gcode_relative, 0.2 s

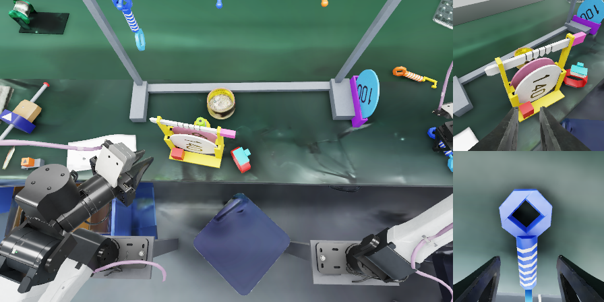R 298 -598 24, -16 -6 -98, 22 -97 2, 53. L 202 191 188, 71 -56 -43, -62 -78 -1, 20. Camera 55 3 715, 30 2 -95, 2 -100 -2

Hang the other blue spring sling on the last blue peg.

T1 G91 G1 X-0.8 Y0.0 Z-0.6 A0.0 B0.0 C0.0 S53.7
